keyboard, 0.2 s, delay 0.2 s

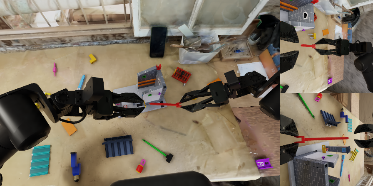R 174 603 214, -85 52 -12, -13 1 99, 16. L 6 517 182, 86 48 17, 18 2 -98, 19. Camera 718, 0 91 40, 100 0 0

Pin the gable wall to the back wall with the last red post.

R> d1 f1 x16 L> x1
